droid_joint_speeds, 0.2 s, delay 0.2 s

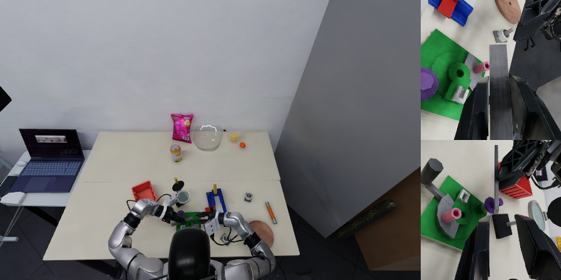R joints -27 -46 21 -24 -2 -10 53, 244 -7 138, 18 89 -41, 64 21 74, 24. L joints -57 63 -38 1 -72 67 -56, 244 68 124, -15 -85 -51, -69 -28 67, 20. Camera -107 -39 1089, 65 -2 -76, -2 -100 2

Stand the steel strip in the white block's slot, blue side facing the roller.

[0.00, 0.01, 0.00, 0.01, -0.01, -0.01, 0.00, 0.70, 0.01, 0.00, -0.01, 0.01, 0.02, -0.01, -0.02, 1.00]
